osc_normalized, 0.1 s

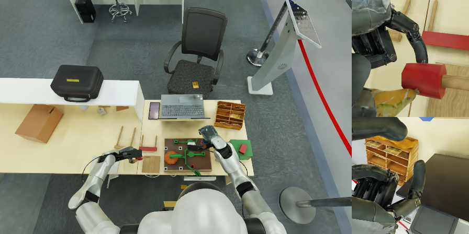R 489 -123 219, 23 6 -97, 89 40 24, 29, tips 27 108 126, 18 144 135, 2 107 74, -20 110 78, -39 109 74. L 398 292 123, -42 -46 -78, -90 9 43, 30, tips 55 -112 115, 59 -149 129, 28 -105 68, 7 -114 72, -12 -119 68. Camera 79 48 1291, 46 -1 -89, -4 -100 -1

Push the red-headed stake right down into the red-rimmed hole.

[-0.017, 0.038, 0.041, -0.019, -0.027, 0.046, 0.39, 0.000, 0.000, 0.000, 0.000, 0.000, 0.000, 0.000, 0.000, 0.000, 0.000, 0.000, 0.000, 0.000, 0.000, 0.000, 0.015, -0.078, 0.033, -0.021, 0.058, 0.019, 1.00, 0.000, 0.000, 0.000, 0.000, 0.000, 0.000, 0.000, 0.000, 0.000, 0.000, 0.000, 0.000, 0.000, 0.000, 0.000]
